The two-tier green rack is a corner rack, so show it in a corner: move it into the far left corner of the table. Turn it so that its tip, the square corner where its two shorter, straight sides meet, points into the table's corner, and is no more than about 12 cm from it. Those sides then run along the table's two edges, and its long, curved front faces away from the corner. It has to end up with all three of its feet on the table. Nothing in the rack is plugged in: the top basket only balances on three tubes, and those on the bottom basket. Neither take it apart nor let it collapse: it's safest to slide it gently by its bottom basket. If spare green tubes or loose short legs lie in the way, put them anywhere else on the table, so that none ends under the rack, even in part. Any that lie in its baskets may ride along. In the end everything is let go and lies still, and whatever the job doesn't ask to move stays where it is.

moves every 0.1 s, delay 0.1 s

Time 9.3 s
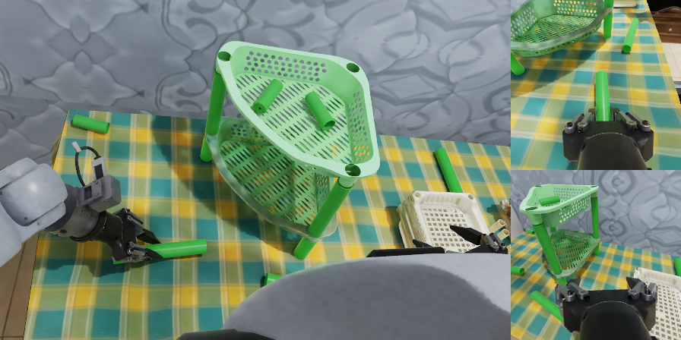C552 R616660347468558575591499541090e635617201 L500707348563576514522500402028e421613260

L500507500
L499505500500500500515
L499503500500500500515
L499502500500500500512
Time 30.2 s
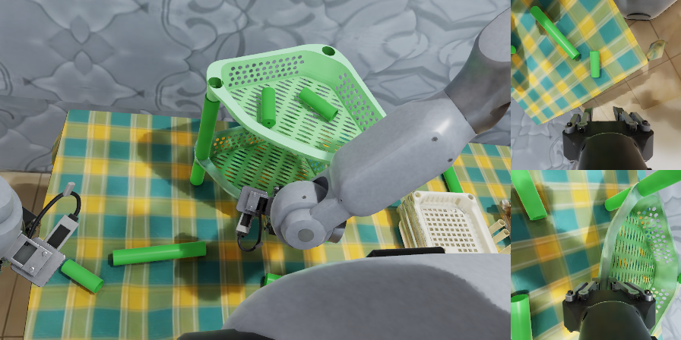C552 R554699375505582557509443582017e602565353 L446678331490593534453526415041e409566237

R506501497499492500490
R504501499499492500490
R502500500500492500490e497489499
R503500499500492500490e496489499
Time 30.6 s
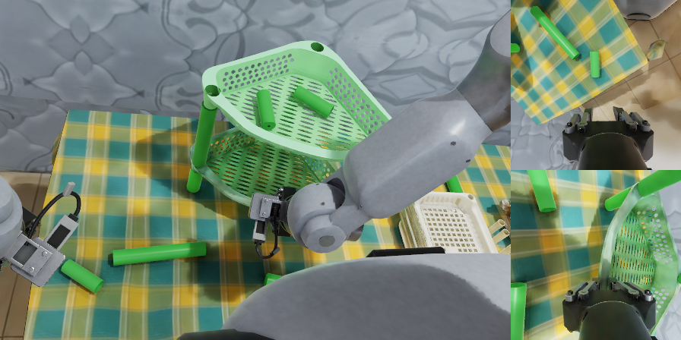C552 R555699375497582557498443582017e603562352 L446678331490593534453526415041e409566237

R502500499500492499490
R502501499500493499490
R500501499500493500490
R500501499499493500490
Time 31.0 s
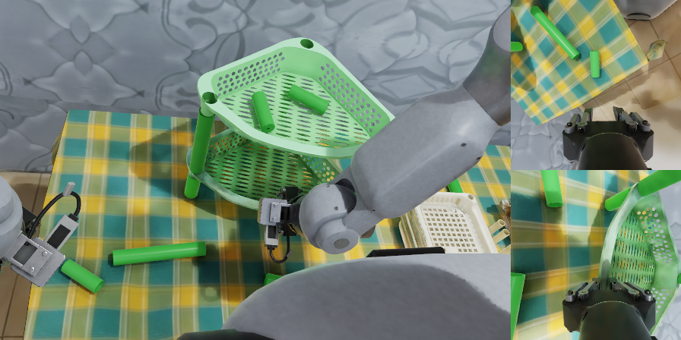C552 R555699375492582556491443582017e603559352 L446678331490593534453526415041e409566237

R500501500499493500490
R500500501500494500490
R501500500500496499490
R500501499500497499490
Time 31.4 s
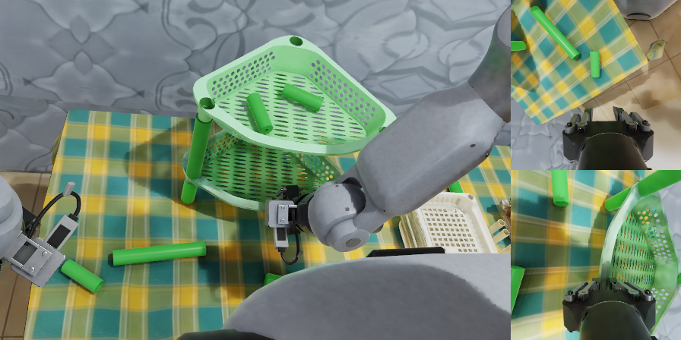C552 R555699375488582555484443581017e603557352 L446678331490593534453526415041e409566237

Re505502500
R501501498e506503500
R501502497
R499502497
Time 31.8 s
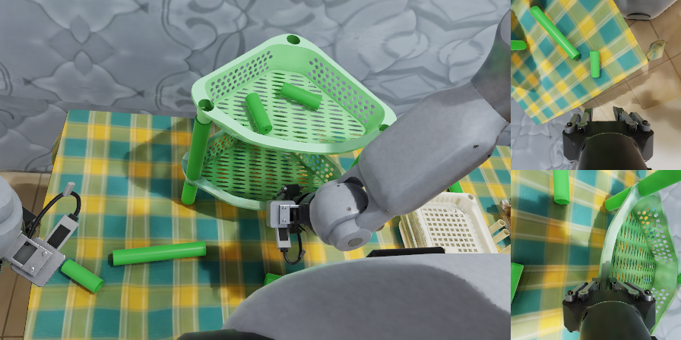C552 R555698376487582556482443580017e603557352 L446678331490593534453526415041e409566237

R499501498
R500501499
R500500499
hold
hold
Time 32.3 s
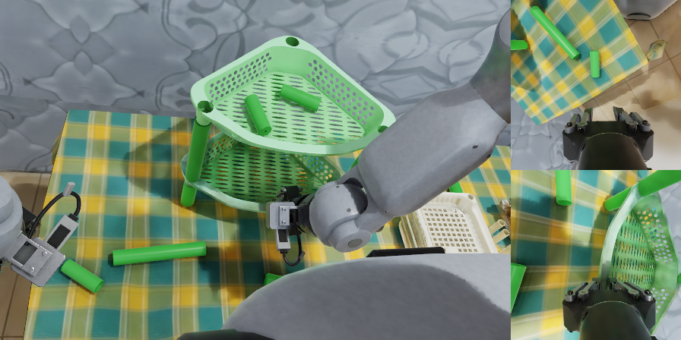C552 R554699375487582555482443581017e603557352 L446678331490593534453526415041e409566237

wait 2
R500500500500499500490
R500500501500498500490
R500501501500497500490
R499501502500496500490
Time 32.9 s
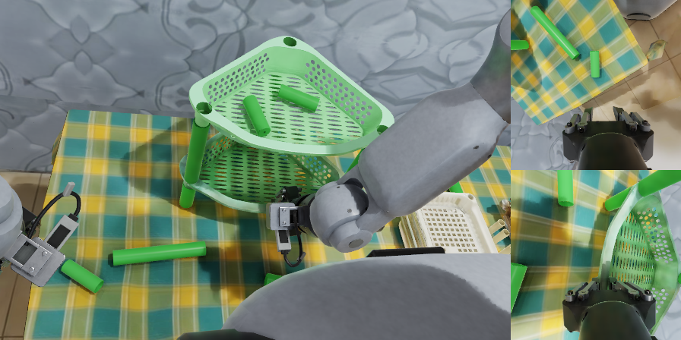C552 R554699375486583555481444580017e603557352 L446678331490593534453526415041e409566237

R497500503500494500490
R497500504500494500490
R497499505500494500490e506499500
R497500504500494500490e508501500
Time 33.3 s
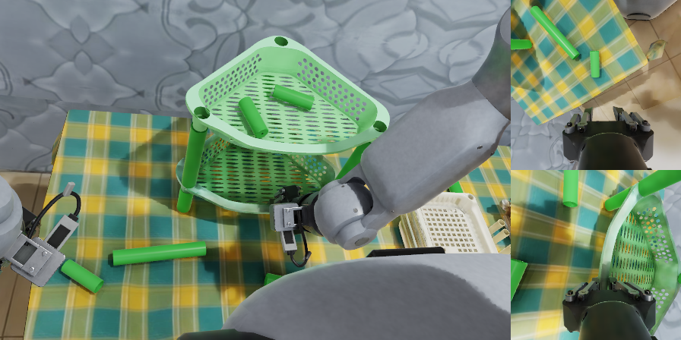C552 R553699375481583553474444579017e603556352 L446678331490593534453526415041e409566237

R496499505501495500490
R495500503500495500490
R495500503500495500490
R496499505501495500490
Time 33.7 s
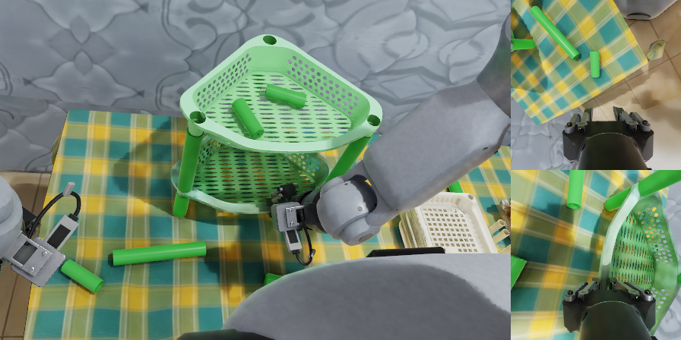C552 R551699376477583551468444576017e605556352 L446678331490593534453526415041e409566237

R495499504501494500490e506501500
R495500504500494500490e508501500
R495500504500496500490
R493500503500495500490
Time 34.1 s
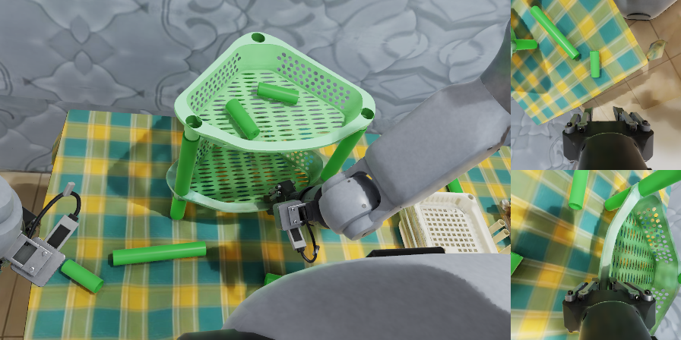C552 R549699377474583550463444574017e606555351 L446678331490593534453526415041e409566237

R493499502500495500490
R494499504501495500490e505501500
R494499505501495500490e508503500
R493500504500496500490
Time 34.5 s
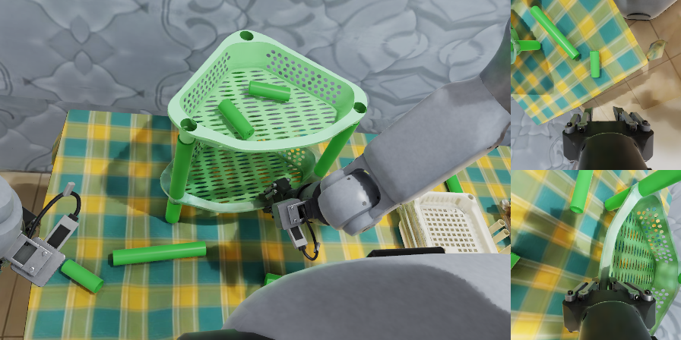C552 R546699378470583548458444571017e605555351 L446678331490593534453526415041e409566237

R492500503500496500490
R491499503500495500490
R492499503500495500490e505502500
R493499505500496500490e508503500
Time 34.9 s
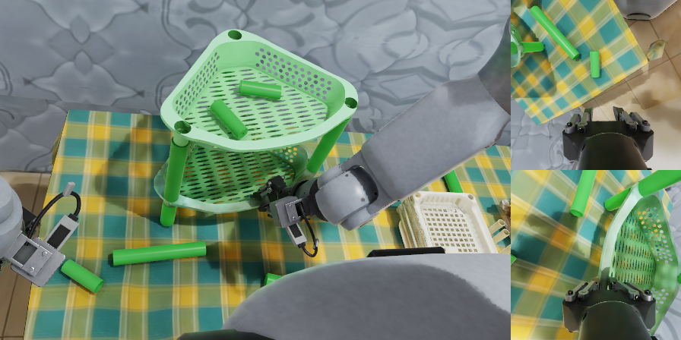C552 R544699378468583546454444569017e606555351 L446678331490593534453526415041e409566237

R493499504500496500490
R491500503500496500490
R491499503501496500490
R492499505501496500490e506504500
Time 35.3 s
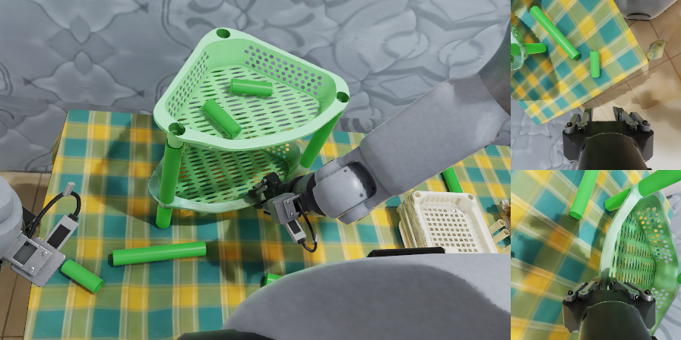C552 R540699380465583544450444566017e607556351 L446678331490593534453526415041e409566237

R491499503500495500490e508505500
R491500504500496500490
R490500503500496500490
R491500502500496500490
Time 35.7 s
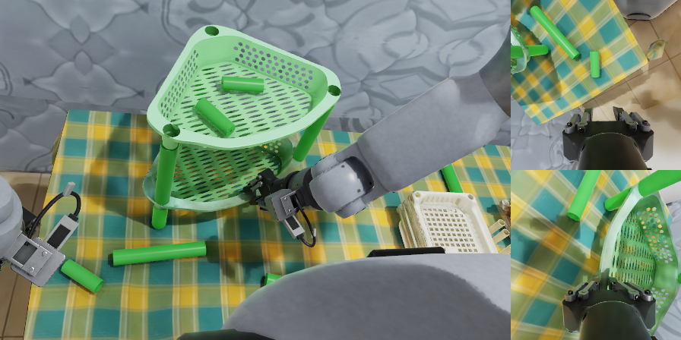C552 R538699381463583542447444563017e608557352 L446678331490593534453526415041e409566237

R494499502e507505500
R495499502500498500490e510507500
R494500502500498501490
R493500502
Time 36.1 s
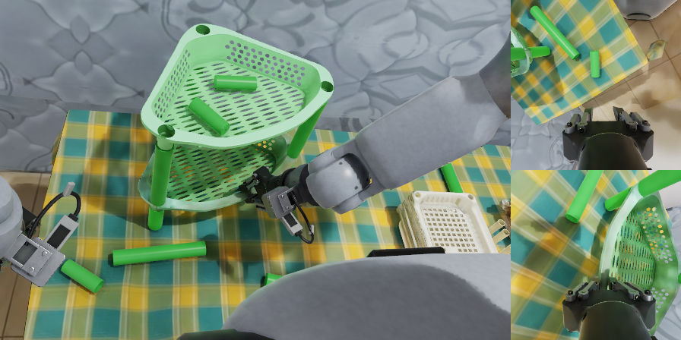C552 R535699381461583541445444561017e609558352 L446678331490593534453526415041e409566237

R494500501500498500490
R494500501
R495500500e505504500
R497500501e507504500
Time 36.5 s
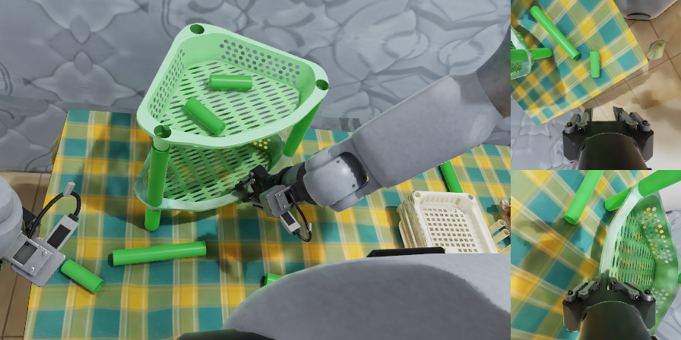C552 R534699382461583541444444560017e609559352 L446678331490593534453526415041e409566237

hold
hold
hold
hold
hold
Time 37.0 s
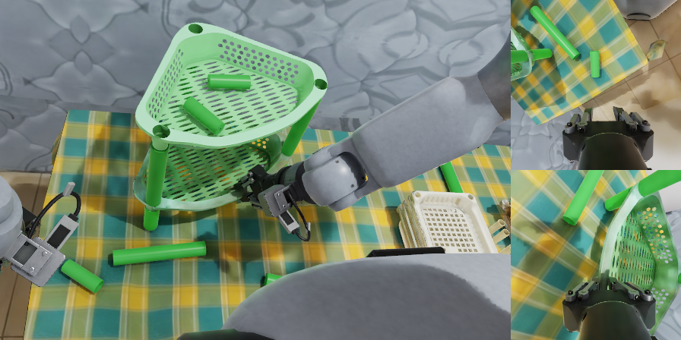C552 R534699382461583540444444561017e610560352 L446678331490593534453526415041e409566237

R499500500500499500490
R498500500
R495500501500498500490
R493500501500497500490
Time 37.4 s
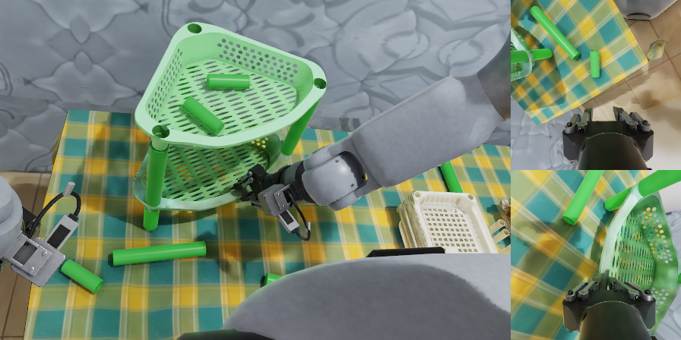C552 R533699382460583540443444560017e610560352 L446678331490593534453526415041e409566237

R491500502500496500490e503506500
R491500502500496500490e505507500
R490500503
R490500502500497500490
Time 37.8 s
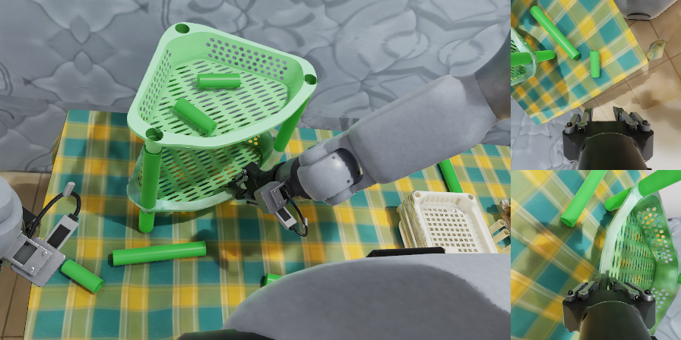C552 R529699383459583538440444557017e610562352 L446678331490593534453526415041e409566237

R489500501500496500490
R489500502500496500490e502507500
R490500503e505509500
R490499503500498501490
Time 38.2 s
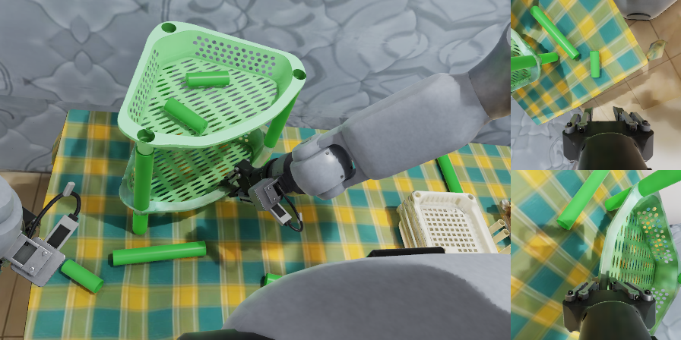C552 R526699384457583536437444555017e609563352 L446678331490593534453526415041e409566237

R489499502500497501490
R489500502500497500490
R488500501500497500490e501508500
R488499501500496500490e504510500
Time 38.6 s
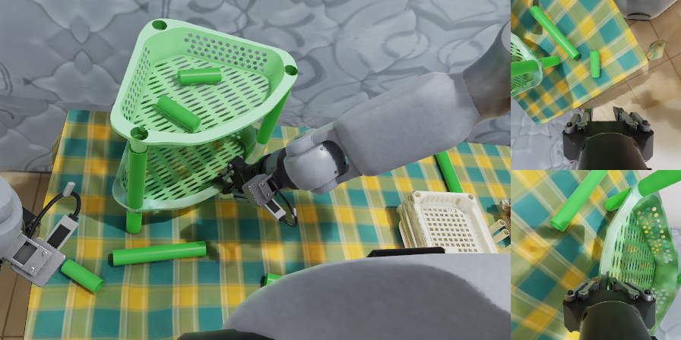C552 R521699384456583534435444551017e608564352 L446678331490593534453526415041e409566237

R489499502
R489499503500498500490
R488500501500497500490
R488500501500496501490e501509500
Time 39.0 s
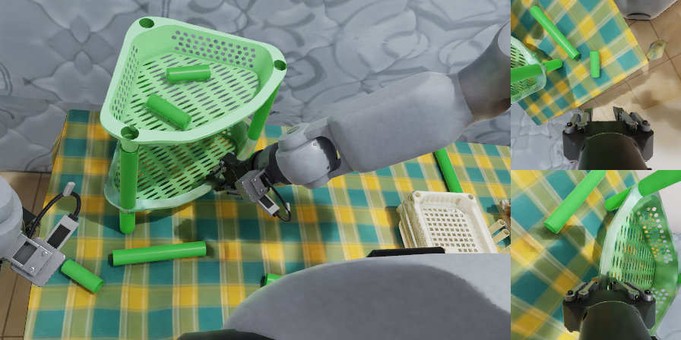C552 R518699385455583533433444549017e608567352 L446678331490593534453526415041e409566237

R488500501500497501490e504511500
R488499501500498500490
R487499501500498500490
R487499502500497500490e499508500
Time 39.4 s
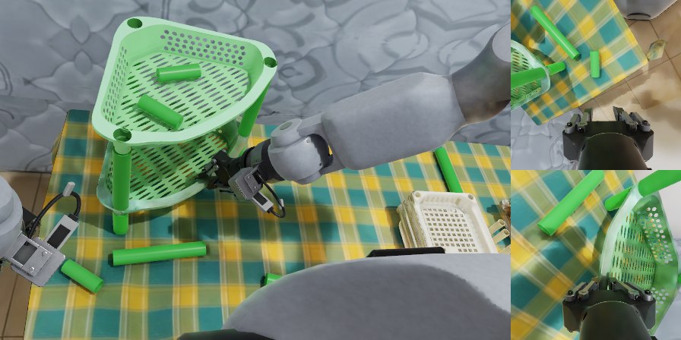C552 R513699386453583531432444547017e608570353 L446678331490593534453526415041e409566237

R488499502500497500490e502510500
R488499502500498501490
R487499501500497501490
R487500500500497500490
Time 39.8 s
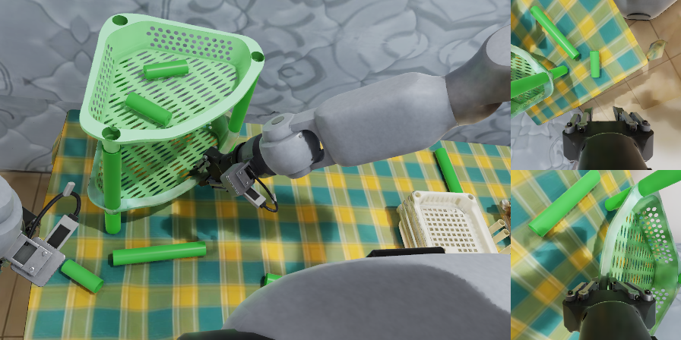C552 R509699387452583529430444544017e607573353 L446678331490593534453526415041e409566237

R487499501500497500490e499510500
R487499501e501512499
R488500501499499501490
R490501501500498500490
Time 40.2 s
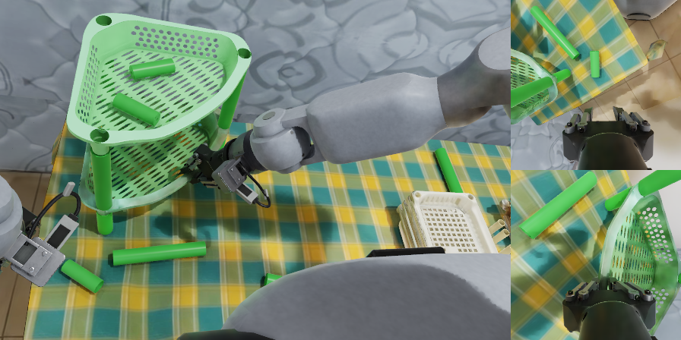C552 R505699388451583528429444542017e605575353 L446678331490593534453526415041e409566237

R491500500
R492501499e503511499
R493502499499498501490e505514499
R494502500
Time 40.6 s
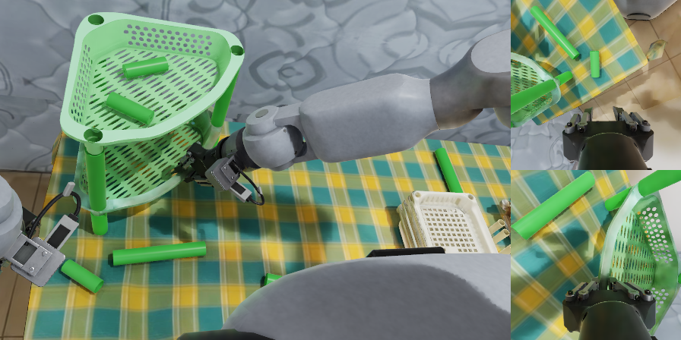C552 R502700388450583527428444540017e604578353 L446678331490593534453526415041e409566237

R496502502500500500490
R495502500500499498490
R495501498
R497501498e503506499
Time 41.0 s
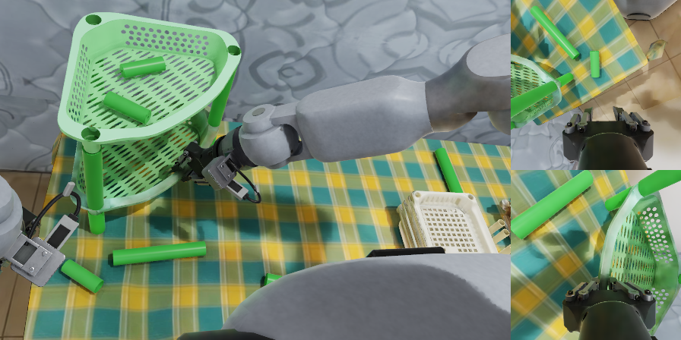C552 R500700389451583526427444540017e604580352 L446678331490593534453526415041e409566237

R500501498e505506499
R501502498
R501501498
R501501498
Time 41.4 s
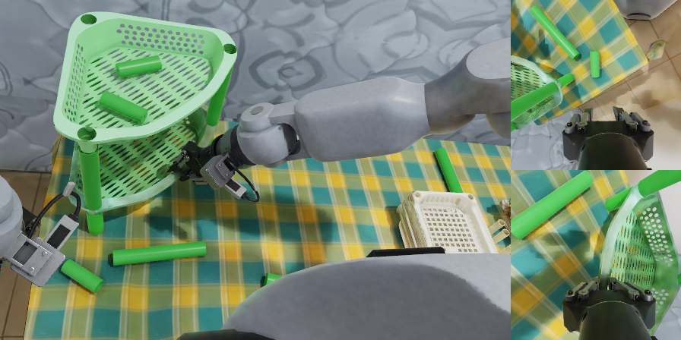C552 R500700388451583526427445540017e604581352 L446678331490593534453526415041e409566237

R501502498
R501501498
R501501498
R501501499
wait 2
R501501499500500500521
R501501499500500500521
R500501500500500500518
R500500500500500500505
hold
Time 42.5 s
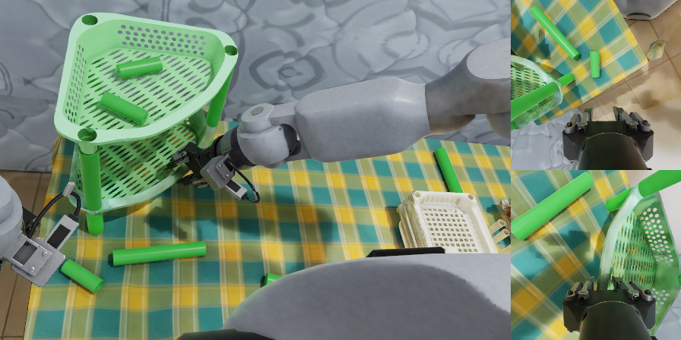C552 R500700388451583526427445540036e605581352 L446678331490593534453526415041e409566237

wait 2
R502496499
R505492498
R511481496
R515472494e528487498
